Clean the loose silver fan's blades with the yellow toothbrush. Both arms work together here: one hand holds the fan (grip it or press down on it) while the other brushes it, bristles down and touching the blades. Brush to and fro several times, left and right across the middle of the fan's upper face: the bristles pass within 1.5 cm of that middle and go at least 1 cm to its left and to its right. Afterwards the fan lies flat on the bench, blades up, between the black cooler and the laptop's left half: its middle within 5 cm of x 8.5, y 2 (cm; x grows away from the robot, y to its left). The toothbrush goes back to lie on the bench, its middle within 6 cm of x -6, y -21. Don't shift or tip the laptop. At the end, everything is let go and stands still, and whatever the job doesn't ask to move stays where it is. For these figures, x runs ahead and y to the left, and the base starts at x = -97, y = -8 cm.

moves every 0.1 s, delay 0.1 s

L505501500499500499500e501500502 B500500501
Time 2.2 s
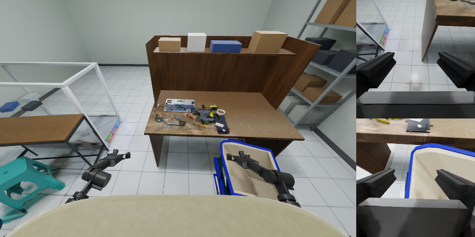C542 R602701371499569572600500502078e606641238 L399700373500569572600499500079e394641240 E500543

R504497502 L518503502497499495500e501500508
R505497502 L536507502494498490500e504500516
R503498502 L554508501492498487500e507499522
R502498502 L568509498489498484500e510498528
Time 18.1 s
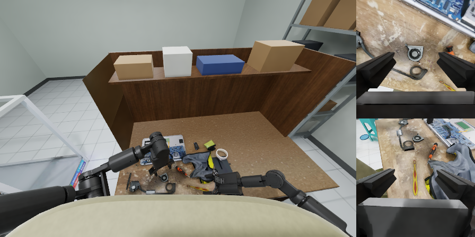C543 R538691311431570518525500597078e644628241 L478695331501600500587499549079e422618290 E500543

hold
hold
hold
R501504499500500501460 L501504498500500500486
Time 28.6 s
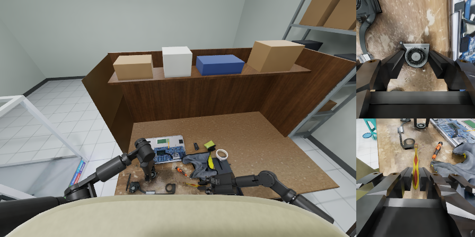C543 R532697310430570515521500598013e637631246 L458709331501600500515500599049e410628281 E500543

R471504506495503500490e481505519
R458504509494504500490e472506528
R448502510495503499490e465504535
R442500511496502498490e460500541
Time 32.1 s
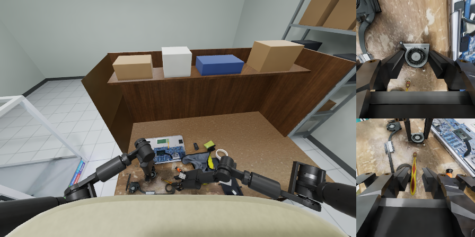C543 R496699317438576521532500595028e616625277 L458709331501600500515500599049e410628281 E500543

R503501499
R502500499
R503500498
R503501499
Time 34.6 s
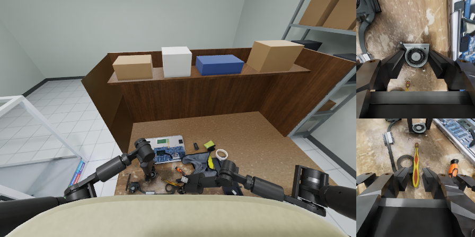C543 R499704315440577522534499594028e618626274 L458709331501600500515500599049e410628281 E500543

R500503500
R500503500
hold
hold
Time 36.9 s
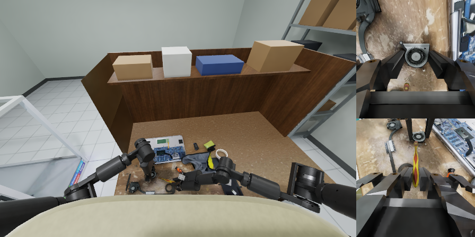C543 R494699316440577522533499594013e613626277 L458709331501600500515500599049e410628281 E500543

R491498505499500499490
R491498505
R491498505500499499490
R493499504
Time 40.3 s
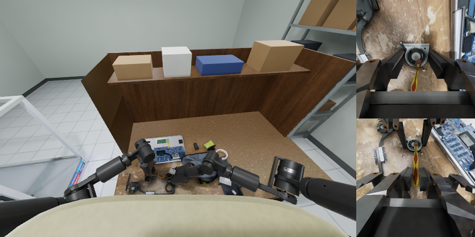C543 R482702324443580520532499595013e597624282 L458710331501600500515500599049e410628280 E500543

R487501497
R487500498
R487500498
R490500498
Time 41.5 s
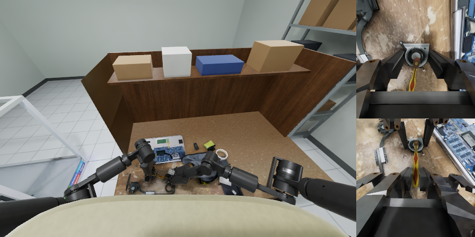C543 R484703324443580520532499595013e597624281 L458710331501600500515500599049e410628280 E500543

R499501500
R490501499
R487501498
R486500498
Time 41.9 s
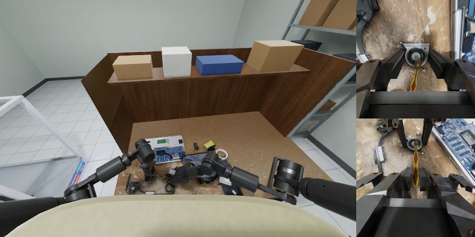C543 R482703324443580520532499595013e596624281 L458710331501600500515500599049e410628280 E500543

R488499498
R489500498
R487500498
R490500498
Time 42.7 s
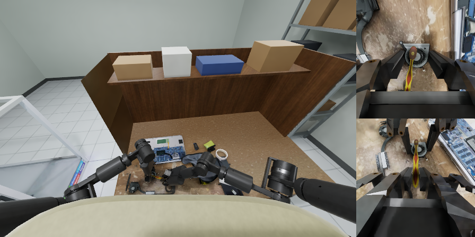C543 R479703323443580520532499595013e593624281 L458710331501600500515500599049e410628280 E500543

R511500502e508503496
R511500501e508503496
R513501501
R510501502
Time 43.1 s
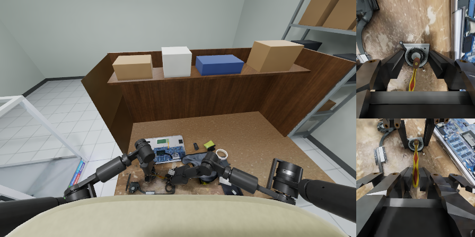C543 R484703324443580520532499595013e597625280 L458710331501600500515500599049e410628280 E500543

R499501500
R490501499
R487501498
R486500498
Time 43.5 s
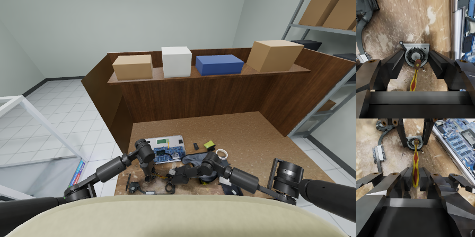C543 R482704324443580520532499595013e596625280 L458710331501600500515500599049e410628280 E500543

R489500498
R489500498
R487500498
R490500498
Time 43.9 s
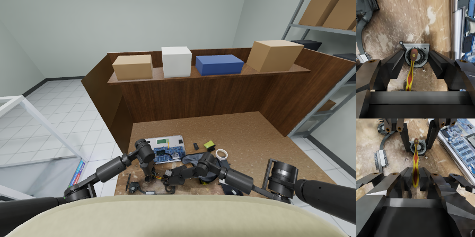C543 R477704323444580520531499595013e592625280 L458710331501600500515500599049e410628280 E500543

R501499500
R510499502
R513500502
R514500502
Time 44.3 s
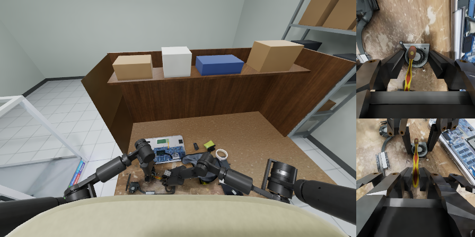C543 R479704323443580520532499595013e593625280 L458710331501600500515500599049e410628280 E500543

R511500502
R511501502
R513501502
R511501502
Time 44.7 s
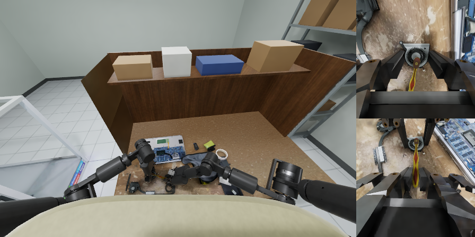C543 R484704324443580520532499595013e597625280 L458710331501600500515500599049e410628280 E500543

R499500500
R490501498
R486501498
R486500498
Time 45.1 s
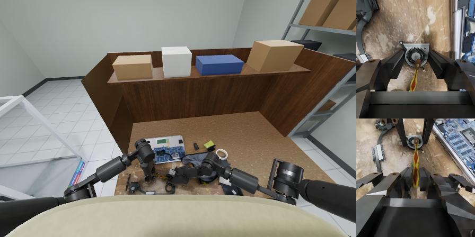C543 R482705324443580520532499595013e596625280 L458710331501600500515500599049e410628280 E500543

R489499498
R489500498
R487500498
R490500498
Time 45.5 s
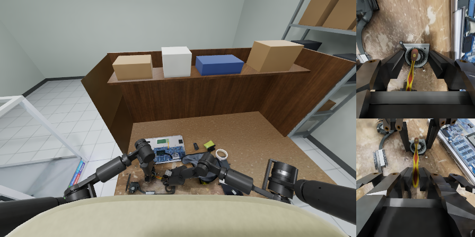C543 R477705323443580520531499595013e592625280 L458710331501600500515500599049e410628280 E500543

R501500500
R509499502
R507499501
R507500501
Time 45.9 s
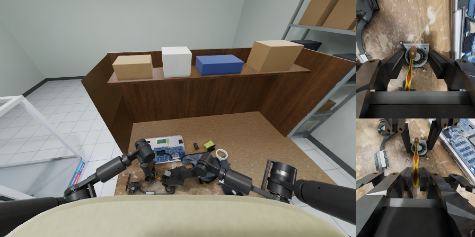C543 R478705323444580520532499595013e592625280 L458710331501600500515500599049e410628280 E500543

R509500501
R509500502e506503496
R508501502e505503496
R505501500
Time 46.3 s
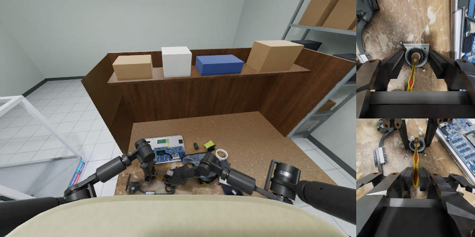C543 R481705323443580520531499595013e595626279 L458710331501600500515500599049e410628280 E500543

R504500501
R505500501
R506500501
R506500501
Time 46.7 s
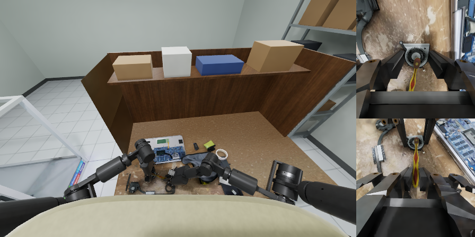C543 R483705324443580520532499595013e597626279 L458710331501600500515500599049e410628280 E500543

R505500500
R504500500
R503500501
R501499500
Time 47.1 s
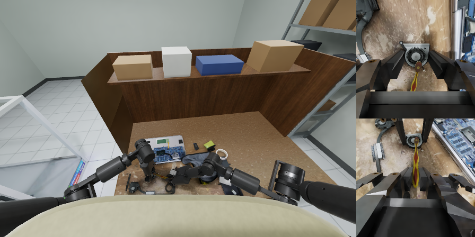C543 R485705324443580520532499595013e598626279 L458710331501600500515500599049e410628280 E500543

R501497500
R501496500
R501497500
R501497500
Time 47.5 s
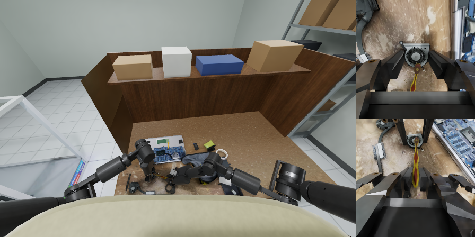C543 R485704323443580519531499595013e599626279 L458710331501600500515500599049e410628280 E500543

R501497500
R501497500
R501497500
R501497500
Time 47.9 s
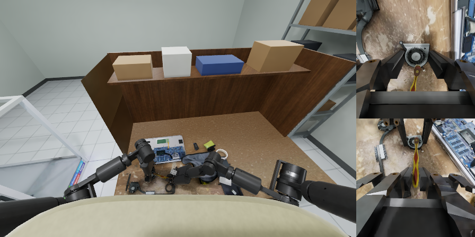C543 R486702323443580519531499595013e600626279 L458710331501600500515500599049e410628280 E500543

R501497500
R501497500
hold
hold
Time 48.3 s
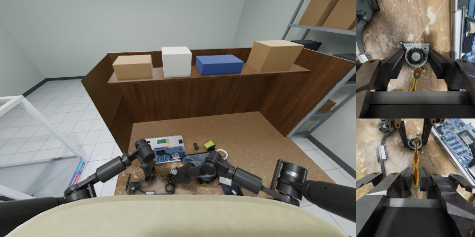C543 R486701323443580519531499595013e600625279 L458710331501600500515500599049e410628280 E500543

hold
hold
L500500500500500500514
L500500500500500500514
L500500500500500500511
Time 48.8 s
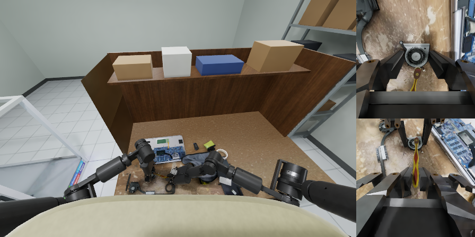C543 R486701323443580519531500595013e600625280 L458710331501600500515500599058e410628280 E500543

hold
hold
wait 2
R502495500 L500494500
R504489500 L500489500
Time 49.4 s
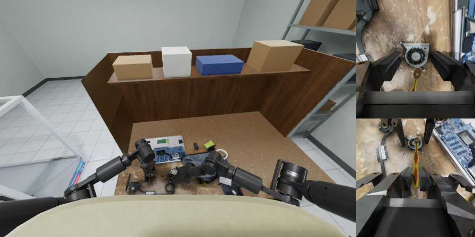C543 R486700323443580519532500595013e601625280 L458710331501600499515500599060e410628280 E500543

R504492500 L500492500
R505493500 L500492500
R507490499 L500489500
R508488499 L500488500
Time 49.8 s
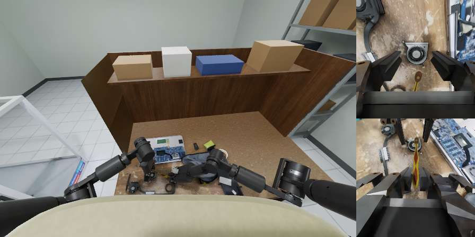C543 R489697323443580519531499595013e603624281 L458705331501600499515500599060e410627281 E500543

R508489499 L500488500
R508489499 L500488500
R508488500 L500488500
R508488500 L500488500e496496506
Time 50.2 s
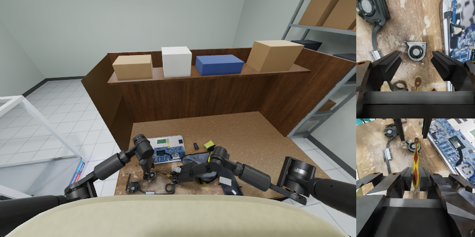C543 R492692323443580519531499595013e607623282 L458700331500600499515500599060e410627282 E500543

R506493499 L500491500e496496505
R503498500 L499497500
R501499500
hold
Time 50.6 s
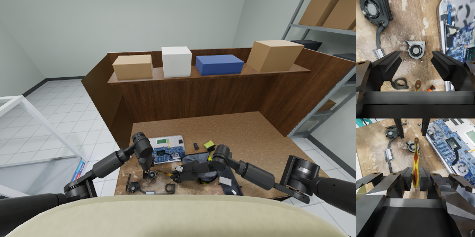C543 R494690323443580519531499595013e609623282 L458698331501600499515500599060e409626283 E500543

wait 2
R501501498499501500490e501502497
R505504493498502502490e507509486
R512508486498503504490e515517472
R520513481498505505490e522522459
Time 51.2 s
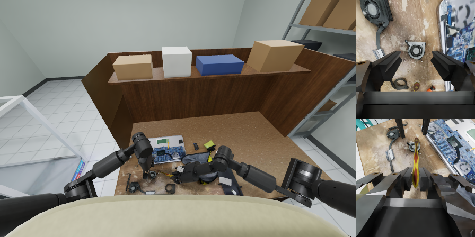C543 R496691319441579519534503594013e613627275 L458698331501600499515500599060e409626283 E500543

R529516479498506505490e526522450
R538518477499507503490e529518443
R544518475500507501490e530513439
R547518473501506499490e529507440
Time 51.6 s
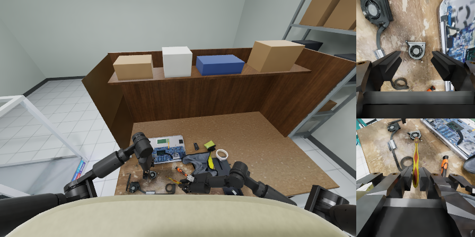C543 R511697310439576524543505590013e624634254 L458698331501600499515500599060e409626283 E500543

R546515474502505498490e527501444
R541512475502503497490e523496453
R533508481501502497490e517495465
R519506487e510496480
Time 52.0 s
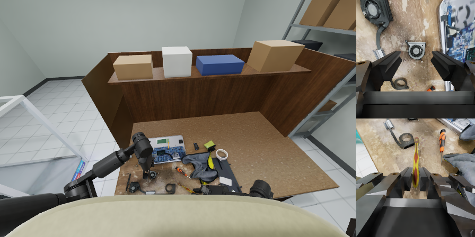C543 R528702301443577530548501588013e633634235 L458698331501600499515500599060e409626283 E500543

R507502495e504498492
hold
hold
hold
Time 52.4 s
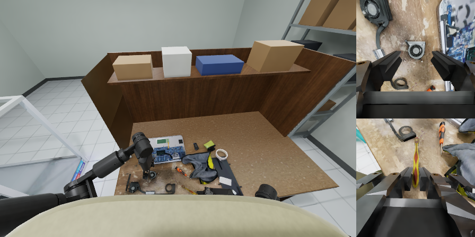C543 R530703300444577530548501588013e635633231 L458698331501600499515500599060e409626283 E500543

hold
R500502500
R500503500
R500503500
R500503500
R500503500
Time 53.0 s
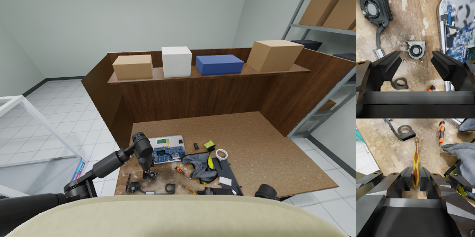C543 R530704301444577531548500588013e635633231 L458698331501600499515500599060e409626283 E500543

R500502500
R500502500
R499503500
R500503500e504498506
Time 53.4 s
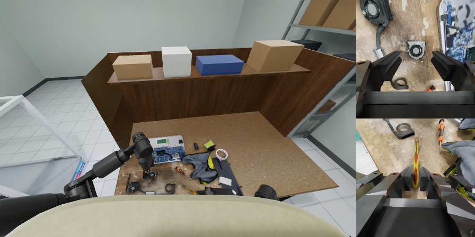C543 R531705301444577531548500588013e635633231 L458698331501600499515500599060e409626283 E500543

R500503500e505497506
R500503501
R500502500
hold
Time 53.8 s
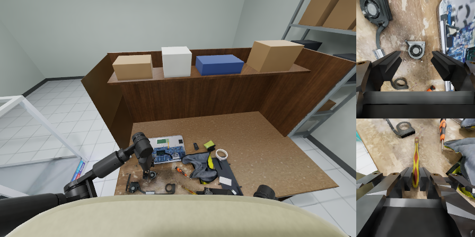C543 R530706301444577531548501588013e635633232 L458698331501600499515500599060e409626283 E500543

hold
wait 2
R500500500501500500518
R500500500501500500518
R500500500500500500516
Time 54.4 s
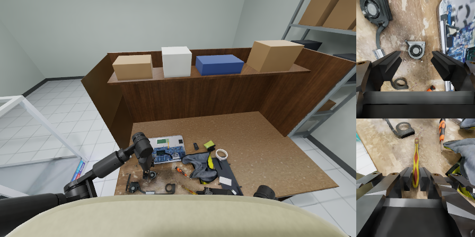C543 R530706301444577531548500588026e635633232 L458698331501600499515500599060e409626283 E500543

hold
hold
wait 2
R500494500
R500488500
